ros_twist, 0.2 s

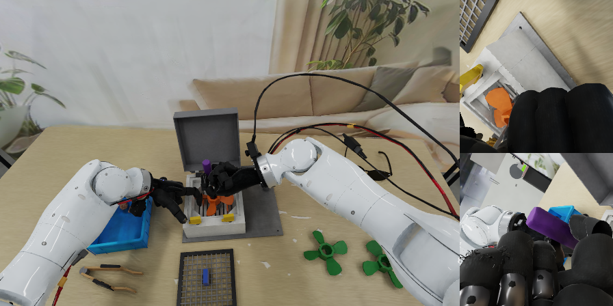R 503 65 185, 65 66 -38, 71 -71 -2, 18, tips -9 -118 221, -9 -153 193, -1 -115 125, 6 -114 112, 16 -123 108. L 443 146 75, -57 -54 -62, 82 -29 -49, 78, tips -42 95 208, -20 194 203, 0 121 121, 2 119 99, 18 123 95. Camera 87 -23 721, 68 5 -74, 1 -100 -5

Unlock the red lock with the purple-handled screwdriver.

right_twist: {linear: {x: 0.003, y: -0.003, z: 0.005}, angular: {x: 0.01, y: -0.01, z: -0.01}}
right_gripper: {position: 0.000}
right_thumb: {thumb_x: 0.000, thumb_y: 0.000, thumb_z: 0.000}
right_index: {index_x: 0.000, index_y: 0.000, index_z: 0.000}
right_middle: {middle_x: 0.000, middle_y: 0.000, middle_z: 0.000}
right_ring: {ring_x: 0.000, ring_y: 0.000, ring_z: 0.000}
right_little: {little_x: 0.000, little_y: 0.000, little_z: 0.000}
left_twist: {linear: {x: 0.031, y: 0.010, z: 0.000}, angular: {x: 0.00, y: 0.00, z: 0.00}}
left_gripper: {position: 0.080}
left_thumb: {thumb_x: 0.000, thumb_y: 0.000, thumb_z: 0.000}
left_index: {index_x: 0.000, index_y: 0.000, index_z: 0.000}
left_middle: {middle_x: 0.000, middle_y: 0.000, middle_z: 0.000}
left_ring: {ring_x: 0.000, ring_y: 0.000, ring_z: 0.000}
left_little: {little_x: 0.000, little_y: 0.000, little_z: 0.000}
